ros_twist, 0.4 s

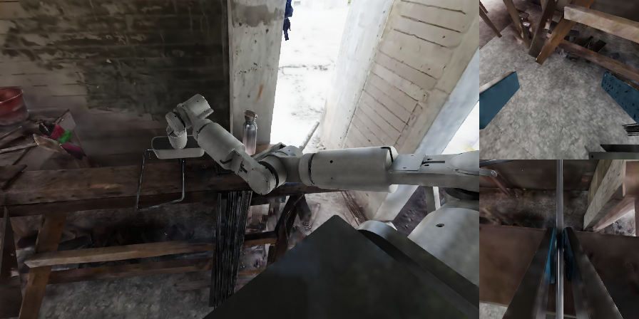R 717 -253 92, 52 -17 -84, -42 -91 -8, 7. L 506 430 -125, 73 3 -68, 1 -100 -4, 94. Base. Head -36 40. Camera 46 -32 662, 62 -45 -64, -59 -81 0

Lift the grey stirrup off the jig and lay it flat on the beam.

right_twist: {linear: {x: 0.002, y: 0.000, z: 0.000}, angular: {x: 0.00, y: -0.01, z: 0.01}}
right_gripper: {position: 0.035}
left_twist: {linear: {x: 0.000, y: 0.000, z: 0.000}, angular: {x: 0.00, y: 0.00, z: 0.00}}
left_gripper: {position: 0.094}
cmd_vel: {linear: {x: 0.000, y: 0.000}, angular: {z: 0.000}}
head: {pan: 0.00, tilt: 0.00}
